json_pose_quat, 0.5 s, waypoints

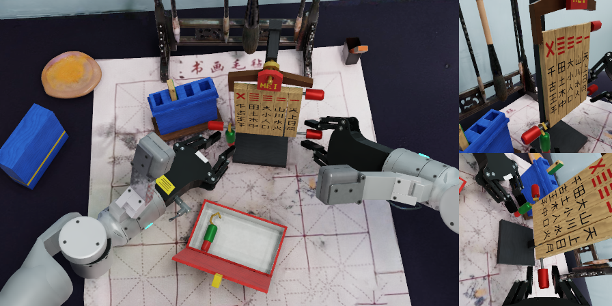R 507 -95 101, 63 61 -48, 69 -16 71, 25. L 518 43 57, 64 -74 -20, -76 -65 0, 25. Camera 164 52 808, 41 -3 -91, -6 -100 0
{"right": {"position": [0.507, -0.095, 0.101], "rotation": [0.041, 0.564, 0.648, 0.510], "gripper": 0.025}, "left": {"position": [0.518, 0.043, 0.057], "rotation": [0.262, 0.703, -0.324, 0.576], "gripper": 0.025}}

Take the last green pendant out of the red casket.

{"right": {"position": [0.483, -0.127, 0.107], "rotation": [0.041, 0.552, 0.671, 0.494], "gripper": 0.026}, "left": {"position": [0.497, 0.084, 0.079], "rotation": [0.267, 0.697, -0.323, 0.583], "gripper": 0.052}}
